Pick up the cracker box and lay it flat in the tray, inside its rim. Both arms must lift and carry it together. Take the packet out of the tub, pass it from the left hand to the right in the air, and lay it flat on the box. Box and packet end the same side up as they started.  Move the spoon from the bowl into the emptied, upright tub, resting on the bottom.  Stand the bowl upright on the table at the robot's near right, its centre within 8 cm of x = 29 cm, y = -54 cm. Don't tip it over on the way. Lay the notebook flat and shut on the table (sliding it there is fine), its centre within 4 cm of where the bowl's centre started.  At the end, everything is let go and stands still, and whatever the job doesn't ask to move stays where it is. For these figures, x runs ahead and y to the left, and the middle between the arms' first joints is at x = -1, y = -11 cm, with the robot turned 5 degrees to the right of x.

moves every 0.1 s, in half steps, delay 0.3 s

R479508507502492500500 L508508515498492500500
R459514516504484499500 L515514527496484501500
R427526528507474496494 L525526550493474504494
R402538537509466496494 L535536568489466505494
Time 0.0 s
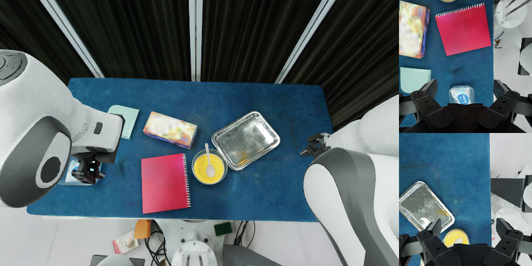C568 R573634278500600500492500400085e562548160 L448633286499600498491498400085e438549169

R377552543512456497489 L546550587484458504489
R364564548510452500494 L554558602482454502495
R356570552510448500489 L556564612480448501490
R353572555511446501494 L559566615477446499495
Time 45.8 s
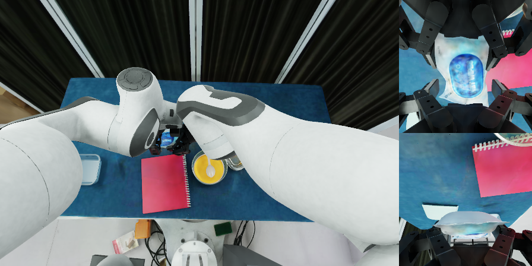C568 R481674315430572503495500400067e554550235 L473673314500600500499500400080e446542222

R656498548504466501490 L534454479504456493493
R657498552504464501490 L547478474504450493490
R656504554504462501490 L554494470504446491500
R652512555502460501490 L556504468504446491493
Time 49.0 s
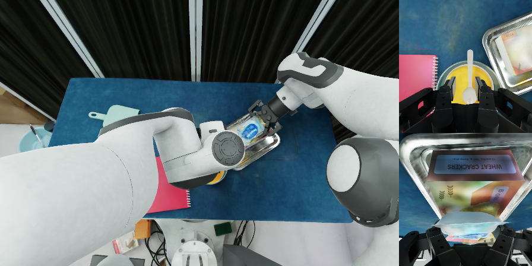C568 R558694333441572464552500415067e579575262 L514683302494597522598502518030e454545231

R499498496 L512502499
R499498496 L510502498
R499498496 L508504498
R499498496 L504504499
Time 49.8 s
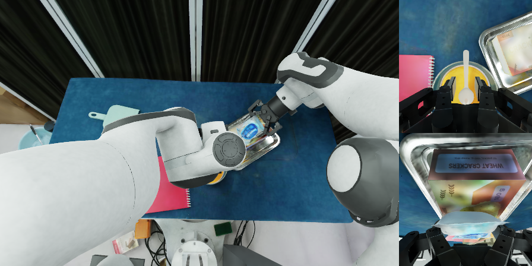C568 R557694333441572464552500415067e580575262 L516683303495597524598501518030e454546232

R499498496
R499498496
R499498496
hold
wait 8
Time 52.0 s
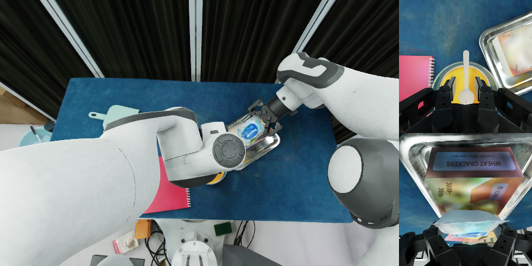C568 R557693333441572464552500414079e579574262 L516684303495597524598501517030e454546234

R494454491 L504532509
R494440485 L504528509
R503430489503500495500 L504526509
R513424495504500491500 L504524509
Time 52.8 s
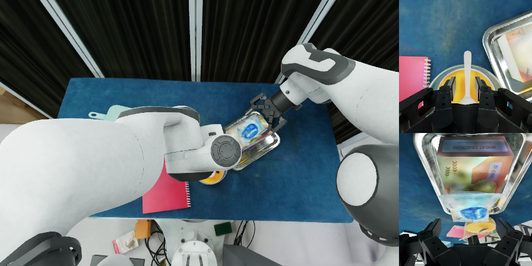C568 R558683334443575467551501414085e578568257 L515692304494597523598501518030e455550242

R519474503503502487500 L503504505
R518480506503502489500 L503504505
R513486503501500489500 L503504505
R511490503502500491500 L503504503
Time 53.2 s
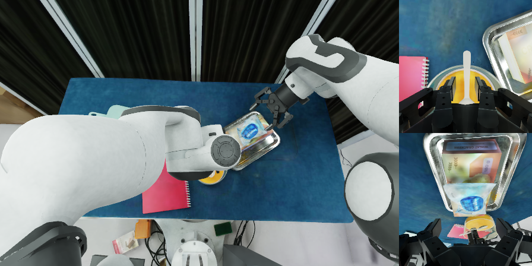C568 R560676335447579469550500414085e577564253 L515694305494597523598501518030e455551244

R511490503502500491500 L505502503
R511490503501500489500 L505502503
R511488503501500489500 L503502503
R509492502502500491500
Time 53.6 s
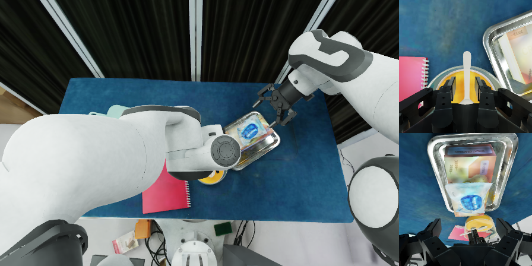C568 R562673336449581471549499413085e577562251 L515694305494597523598501518030e455551244

R504496501501500494500 L500500502500498500470
L500500500500498500470
R503504497 L500500500500500500471
R503504497 L500500500500500500485
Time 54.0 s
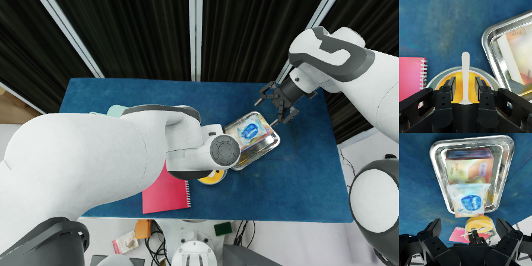C568 R563671337452583472549499413085e576561250 L516694305495597523598500518030e455551244

R503504497 L500500498500500500492
L500500498500500500492
L500500498500500500492
hold
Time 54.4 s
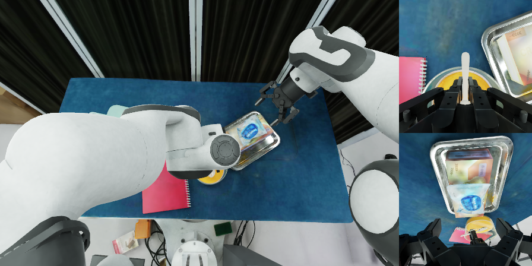C568 R563671337452583472549498413085e576561250 L516694305495597523598500519008e455551244

hold
hold
hold
hold
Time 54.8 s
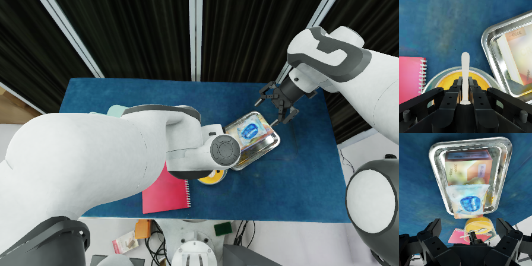C568 R563671337453584472549498413085e575561250 L516694305495597523598500519008e455551244

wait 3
L498480500
L498462500
L498428499498496500492
L496394499
L467372500499494502492
L433364496499490504492
R484500494503500497500 L377398485495484505492
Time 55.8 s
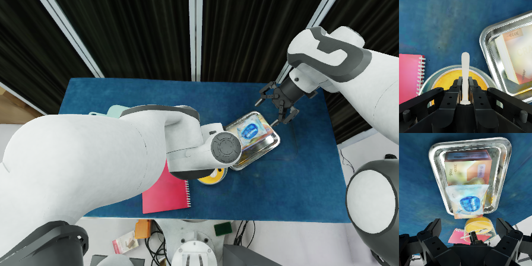C568 R564671337454584472549498413085e575561250 L518692305497598521598498521008e455550242

R470502487504500493500 L333436475491478506492
R451502475505502486493 L302472466489474505492
R434502465506502482493 L292494465486472501492
R419500456509502477487 L289502463485470499492
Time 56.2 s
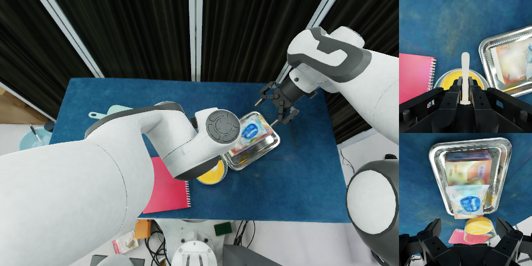C568 R563671337454584472549498413085e575560250 L512676307498598518596497529008e453544228

R413500449510504475494 L295502464484470496492
R405498441510504473487 L301500462486470493492
R400500436511506470493 L308498463486470493492
R397500435511506469486 L311498462485470491492
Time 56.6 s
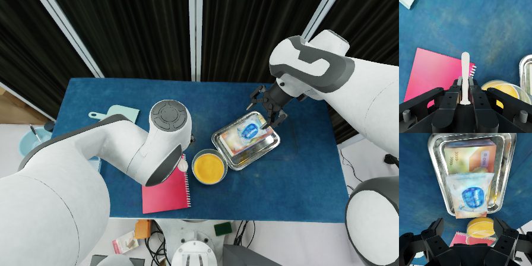C568 R554673333461589476547497412075e570556245 L483676305496599510589499545008e449541216

R395502435511506469493 L316498463485470491492
R396502437511508469486 L320498464487472489492
R398502439511508469493 L323498465486472487492
R404504445511508469482 L327500466488472484492
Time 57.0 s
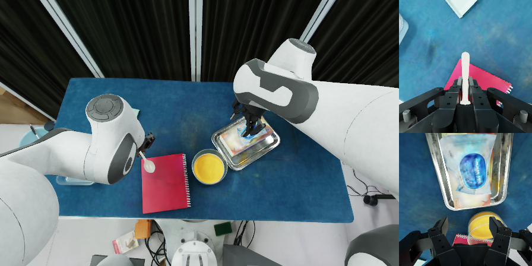C568 R539673325475595482544494410061e563550236 L453678302498600502580501560008e445540212

R409504448509508471489 L330502470487470482492
R424518459506506476489 L338506478489472480492
R437532468505506480500 L344512487489472480492
R460546481503504487500 L371536495489478482492
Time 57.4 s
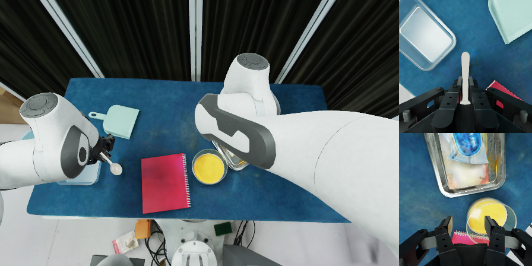C568 R522674316492599488540492409046e557547229 L424679298502600496568502573008e440540213

R475558492502504491500 L397560501491482482492
R488562503 L442578506494492485492
R494562510 L471588509495498487492
R495554514 L493574512498502490492
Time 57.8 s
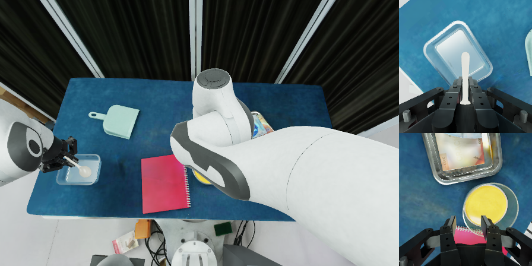C568 R512677309502600491537491408040e553547227 L399680294508599493555502583008e434541218

R494544516 L501556514500502492492
R494532516 L503530514502504493492
R496522516 L506510515505504495492
R496518517 L508500515507504494492
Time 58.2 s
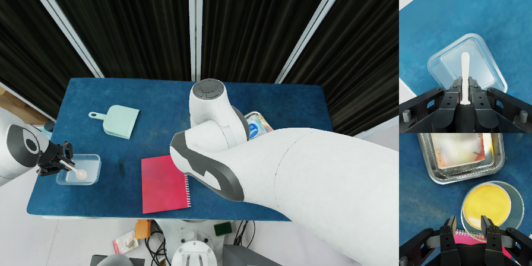C568 R512683308503600492536491407040e552548229 L393691293512599489552503586008e428545229

R496516517 L507496513507504494492
R496516516 L509496512507504494492
R494514516 L509496510505504495492
R493510514 L508496508505504495492
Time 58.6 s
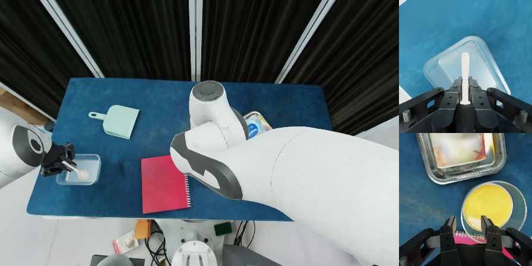C568 R512684308503600492536491407040e552549231 L392694293512599488551504586008e426546233

R494504510 L505498505
R497498503 L502498501
R500494498
R501494496
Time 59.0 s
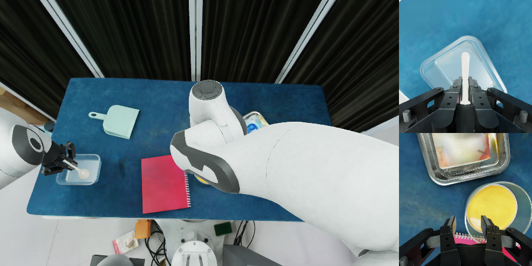C568 R512686310503600491536490407040e551550233 L393694295514598490552501585008e426546233

R502494493
R502494493
R505494495
R505494495
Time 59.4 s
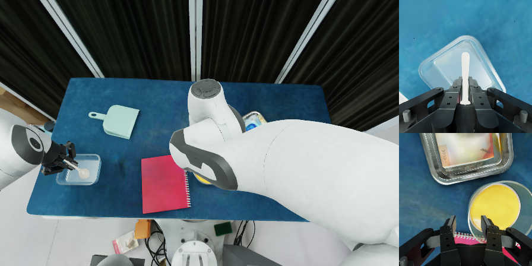C568 R511687311503600491536491407040e551551234 L393694295515598491553500585008e426546233

R505494495
R505494495
R502494493
R502494493
R502494493
R503496495
R501496496
R501500496
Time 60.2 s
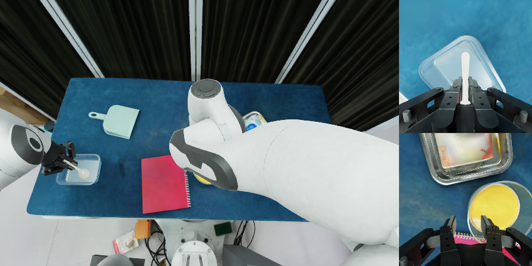C568 R511686311503600491536490407040e551550234 L393694295515598491553500585008e426546233

R501502496
R501502496
hold
hold
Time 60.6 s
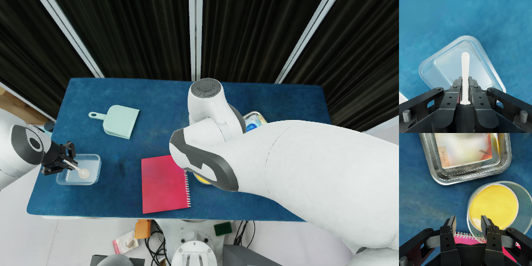C568 R511686310504600491536490407040e551550233 L393694295515598491553500585008e426546233

hold
hold
R498514500 L500510500
R495530497 L500520500
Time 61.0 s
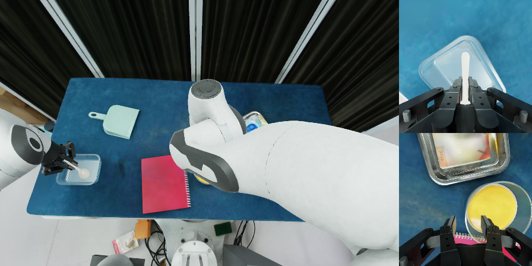C568 R512686310504599491536490407040e551550233 L393694295515598491553500585008e426546233

R496544499 L500532502
R494556501 L500544502
R493560506 L498552500
R494564510 L498558500
R493554514500502502460 L496556501
R494542516500502502460 L497552503
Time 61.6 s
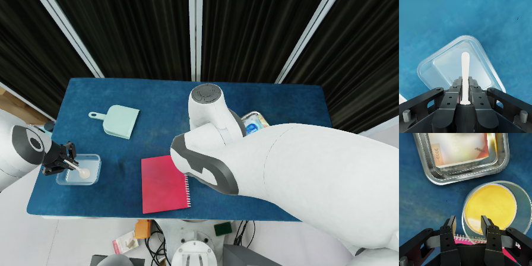C568 R512689308504599491536490407040e551550234 L394695295516598491552499585008e425547234

R494530516500502502461 L495544505
R494522516500502500476 L496540507
R495522514500500500492 L494534508
R495522514500500500495 L494530508
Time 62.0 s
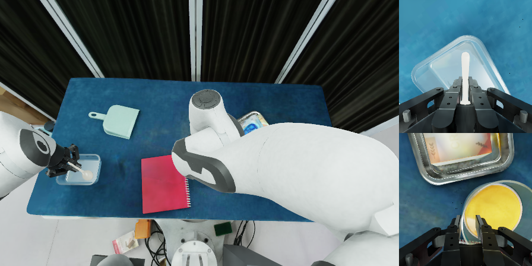C568 R512693308503600491536490407016e550552236 L394700294516598491552500585008e424548238

R495522514500500500495 L494526508
R495522514500500500495 L494524510
R495506514 L494522510500502502518
R495490514 L494522510500502502518
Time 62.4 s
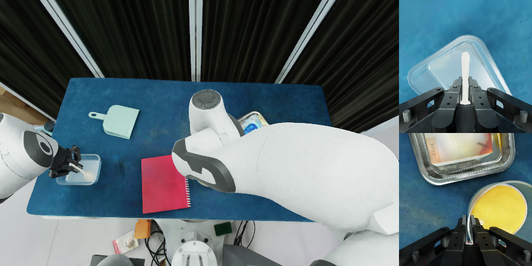C568 R512693308503600491536490407005e550552236 L394703294516598491552500585008e423549240

R497466513 L494520508500502502518
R499444511 L495516505498500500509
R518434500 L497490503
R539426484 L499464502
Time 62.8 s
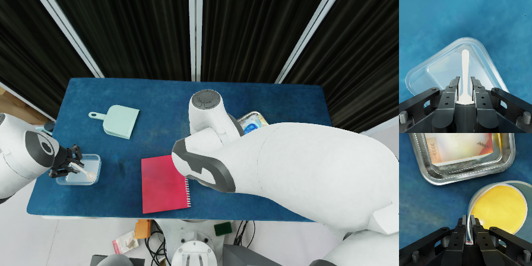C568 R512693308504600491536490407005e550552236 L394704295515598491553500585022e422550241

R566430467 L500442500
R587438452 L502424493
R586450446 L505420488
R589456437 L506414482499502502500
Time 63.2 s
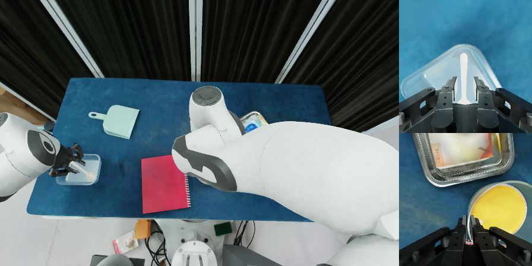C568 R513691309504600491535491407005e551551235 L393705296515599491553500585026e422551242

R587460435 L509414479499506502500
R574462443 L512422474497506503500
R577462446503500505495 L518434471497512503500
R582464447504500507495 L523446468497516505500
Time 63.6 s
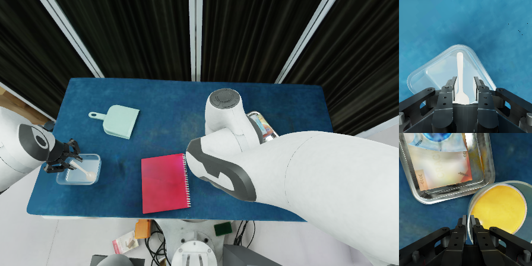C568 R525688304506599490535489407005e555548229 L393698298516598492554498584026e424549238

R575464453504500507495 L523456468497518505500
R581464453504498507495 L531464466499524504500
R586466456503498505495 L533466465499532504500
R577466460503498505495 L533468465499532504500
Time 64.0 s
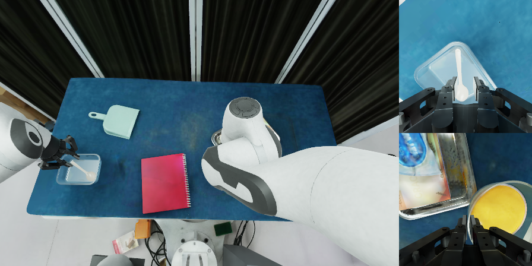C568 R537688298506599490535488407005e558545223 L393692299514599491558499581026e426546234

R582468465503500505495 L535470467501534506500
R585468471505498505495 L537472466501538506500
R580468474505498505495 L536474469501536506500
R585470479505498505495 L536476469504538507495
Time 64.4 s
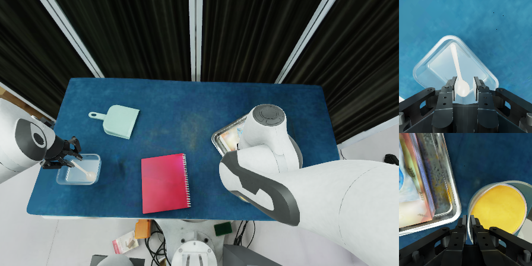C568 R549688293506599489535488407005e561543219 L397691298512599490569499572026e428545232

R590470482505498503495 L536478471506540507495
R583472486505496503495 L532478471506536507495
R588472491505496503495 L534478471506538507500
R590472496504496501495 L534478471506540507500
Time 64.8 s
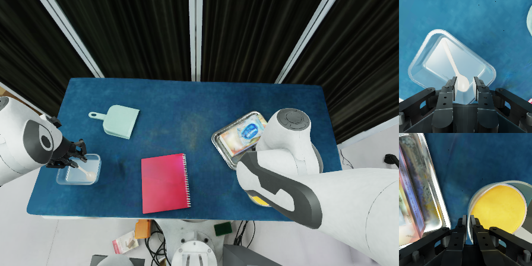C568 R561687291504599489534488407005e564542216 L401690297510599489581499559023e430544230

R582472498506496501495 L532478471506536507500
R585474502504496501495 L532478471506538507500
R588476507504496501495 L534478471506540507500
R581476511504496501495 L530478472506536507500
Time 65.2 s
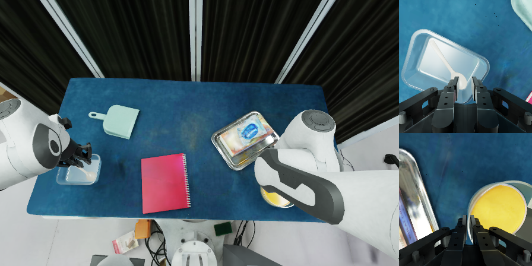C568 R574687291504599489534488407005e567542215 L405691296507599489590498543021e431544228

R588478515504496501495 L534478471506538507495
R592482521 L536478471508542506495
R577484520 L530478472505536505500
R573500519 L534478471507540504500
